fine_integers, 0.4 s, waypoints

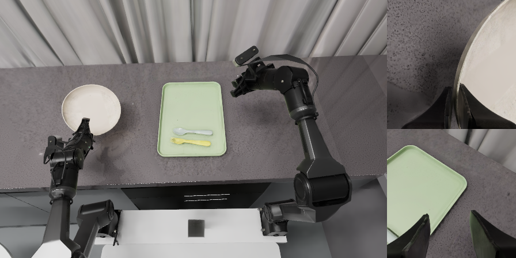R 368 -173 243, 65 38 -66, 60 -79 14, 38. L 241 348 111, 74 20 -64, 67 -25 70, 5. Camera -176 -26 798, 54 1 -84, 0 -100 -1
36788,-17262,24264,-25648,-9577,-12190,3810,24140,34796,11101,19545,16536,10840,501

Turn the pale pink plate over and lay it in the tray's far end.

34513,-13740,27058,-23902,-12012,-12833,4114,30387,32521,15344,20821,11092,14473,0
